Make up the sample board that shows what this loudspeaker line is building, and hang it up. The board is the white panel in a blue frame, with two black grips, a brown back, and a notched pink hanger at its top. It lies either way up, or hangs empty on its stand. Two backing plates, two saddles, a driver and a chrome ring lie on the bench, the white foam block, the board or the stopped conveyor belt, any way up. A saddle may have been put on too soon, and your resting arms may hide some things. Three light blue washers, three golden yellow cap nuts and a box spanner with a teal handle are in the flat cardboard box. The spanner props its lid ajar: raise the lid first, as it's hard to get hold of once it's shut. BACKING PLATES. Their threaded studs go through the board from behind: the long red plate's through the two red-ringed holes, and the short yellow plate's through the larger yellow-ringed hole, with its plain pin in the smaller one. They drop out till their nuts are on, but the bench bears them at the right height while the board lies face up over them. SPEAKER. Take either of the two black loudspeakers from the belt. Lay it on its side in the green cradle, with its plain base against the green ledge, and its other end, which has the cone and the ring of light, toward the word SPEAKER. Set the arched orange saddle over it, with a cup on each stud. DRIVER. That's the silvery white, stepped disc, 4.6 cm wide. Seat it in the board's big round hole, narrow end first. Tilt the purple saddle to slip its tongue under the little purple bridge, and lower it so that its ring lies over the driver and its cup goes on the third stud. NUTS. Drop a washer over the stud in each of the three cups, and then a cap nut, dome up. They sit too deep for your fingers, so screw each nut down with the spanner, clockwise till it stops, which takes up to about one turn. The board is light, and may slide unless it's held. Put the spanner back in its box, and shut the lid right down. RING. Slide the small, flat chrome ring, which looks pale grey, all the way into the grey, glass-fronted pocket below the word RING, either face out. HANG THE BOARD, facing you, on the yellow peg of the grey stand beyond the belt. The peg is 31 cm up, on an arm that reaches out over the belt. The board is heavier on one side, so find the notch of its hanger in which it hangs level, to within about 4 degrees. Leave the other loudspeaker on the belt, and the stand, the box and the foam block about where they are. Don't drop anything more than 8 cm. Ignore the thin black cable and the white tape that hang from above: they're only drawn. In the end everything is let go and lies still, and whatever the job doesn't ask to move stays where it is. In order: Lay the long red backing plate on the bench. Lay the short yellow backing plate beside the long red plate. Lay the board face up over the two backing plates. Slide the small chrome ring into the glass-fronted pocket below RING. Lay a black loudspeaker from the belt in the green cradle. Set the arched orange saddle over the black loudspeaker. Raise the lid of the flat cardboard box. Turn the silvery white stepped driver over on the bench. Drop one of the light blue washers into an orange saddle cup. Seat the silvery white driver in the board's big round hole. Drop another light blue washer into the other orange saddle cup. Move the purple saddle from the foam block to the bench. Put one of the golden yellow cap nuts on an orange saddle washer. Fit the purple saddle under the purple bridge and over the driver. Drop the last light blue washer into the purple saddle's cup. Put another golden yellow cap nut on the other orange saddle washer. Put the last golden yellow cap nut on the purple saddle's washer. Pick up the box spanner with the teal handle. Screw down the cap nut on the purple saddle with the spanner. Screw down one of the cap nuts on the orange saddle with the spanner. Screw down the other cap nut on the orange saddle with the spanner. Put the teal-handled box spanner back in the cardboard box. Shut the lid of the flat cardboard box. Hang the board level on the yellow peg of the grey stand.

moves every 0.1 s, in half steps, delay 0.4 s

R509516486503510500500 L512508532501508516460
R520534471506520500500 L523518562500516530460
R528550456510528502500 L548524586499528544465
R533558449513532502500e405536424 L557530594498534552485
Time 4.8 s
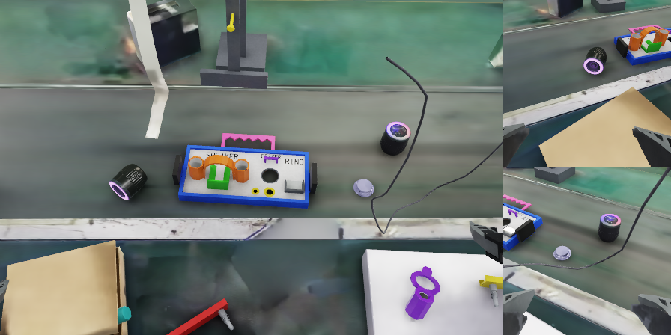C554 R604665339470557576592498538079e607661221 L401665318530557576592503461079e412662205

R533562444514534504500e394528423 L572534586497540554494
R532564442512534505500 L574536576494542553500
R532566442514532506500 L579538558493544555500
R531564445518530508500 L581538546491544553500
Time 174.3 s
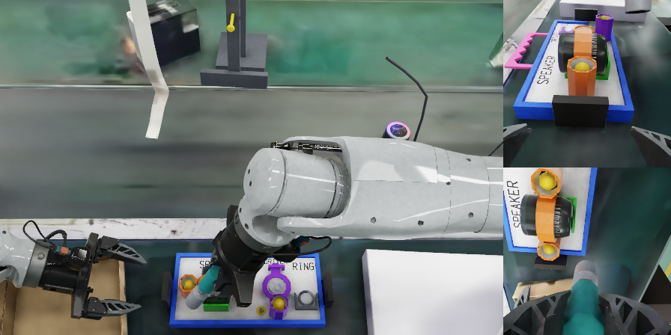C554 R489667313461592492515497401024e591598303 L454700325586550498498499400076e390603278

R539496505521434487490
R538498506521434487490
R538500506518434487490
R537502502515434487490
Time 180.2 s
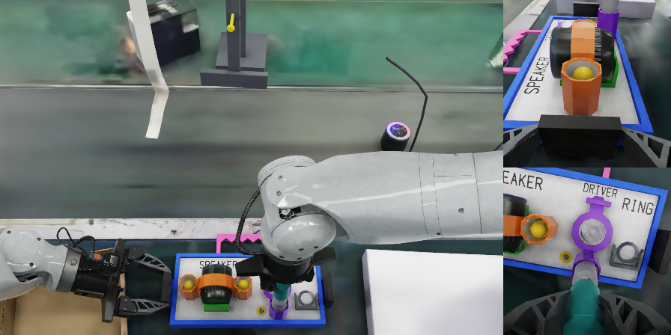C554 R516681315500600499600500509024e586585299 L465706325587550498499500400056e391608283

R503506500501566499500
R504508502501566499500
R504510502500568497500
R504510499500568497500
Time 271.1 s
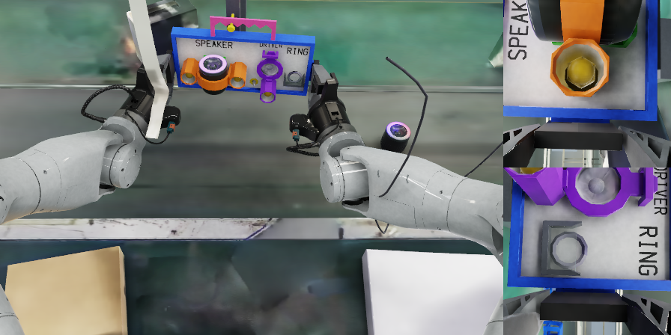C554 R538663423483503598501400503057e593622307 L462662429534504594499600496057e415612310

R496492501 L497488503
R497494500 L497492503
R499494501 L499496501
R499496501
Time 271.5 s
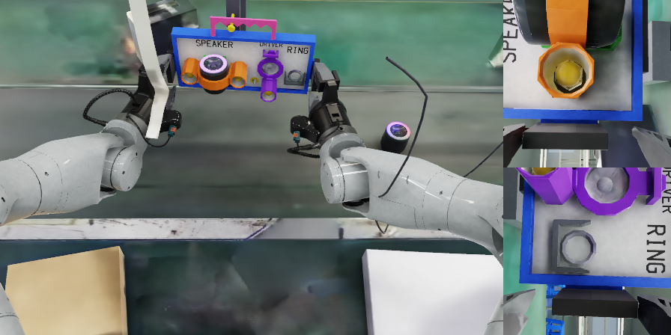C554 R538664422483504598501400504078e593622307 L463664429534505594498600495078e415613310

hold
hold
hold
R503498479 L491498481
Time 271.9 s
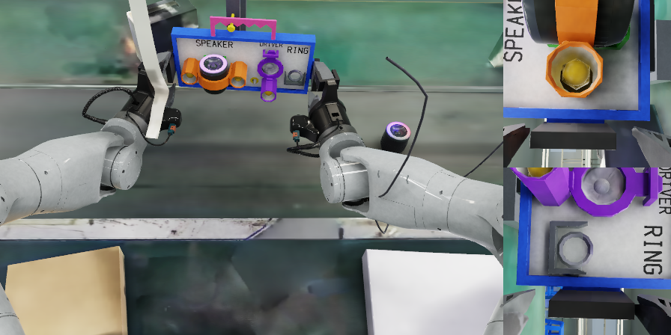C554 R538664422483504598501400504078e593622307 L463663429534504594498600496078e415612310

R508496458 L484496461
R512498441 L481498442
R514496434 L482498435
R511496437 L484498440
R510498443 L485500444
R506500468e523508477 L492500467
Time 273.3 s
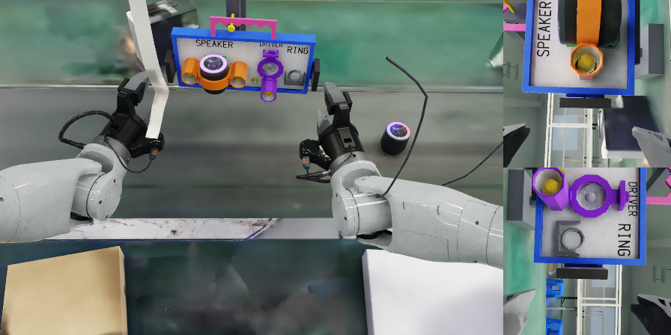C554 R541661405483503598501400503078e604621298 L456661413534504594499600497078e404607300

hold
hold
hold
hold
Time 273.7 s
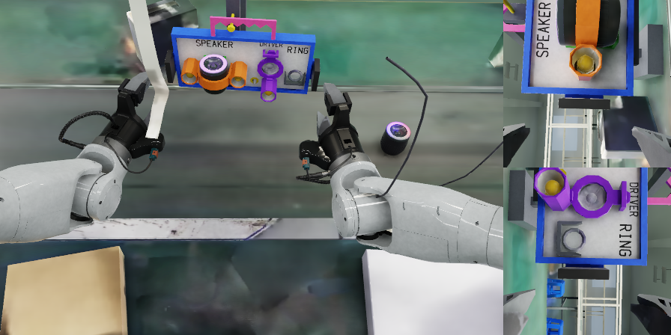C554 R541661405483503598501400503078e604621298 L456661413534504594499600496078e404607300

hold
hold
hold
hold
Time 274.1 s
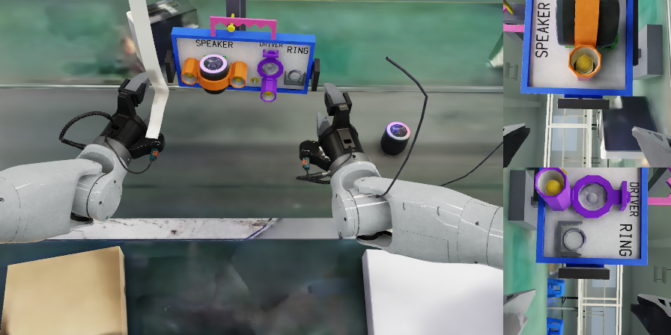C554 R541662405483503598501400503078e604621298 L456661413534504594499600496078e404607300

hold
hold
hold
hold
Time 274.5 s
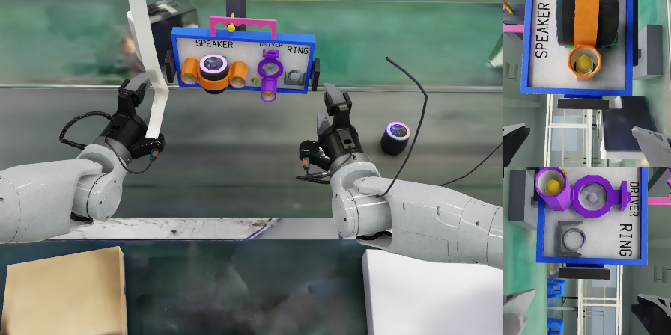C554 R541662405483503598501400503078e604621298 L457661413534504594499600496078e404607300

done
